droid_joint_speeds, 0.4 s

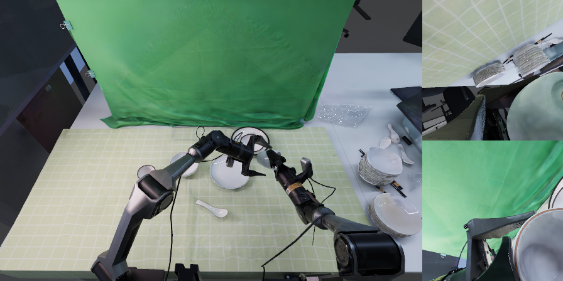R joints 3 87 -25 -27 -58 82, 382 -201 194, 92 37 -11, 4 -39 -92, 71. L joints -39 131 -119 -56 52 -74, 381 -173 182, 2 -87 -49, 87 -22 44, 99. Camera -104 -9 875, 63 4 -77, 6 -100 -1

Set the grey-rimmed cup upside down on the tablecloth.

[0.00, 0.00, 0.00, 0.00, 0.00, 0.00, 0.70, 0.00, 0.00, 0.00, 0.01, -0.02, -0.01, 0.75]
